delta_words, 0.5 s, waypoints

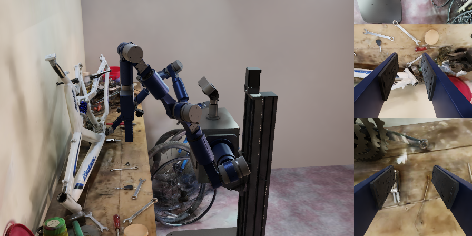R -348 773 2006, -68 74 2, 3 1 100, 54. L -170 526 1256, 0 100 0, 10 0 -99, 33. Base. Head 0 42. Camera 855, 0 34 94, 100 0 0

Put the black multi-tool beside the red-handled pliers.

R right 22 down 32 near 52 ccw 6 tipleft 1 close 1 L right 0 tipaway 0 close 1 E500500
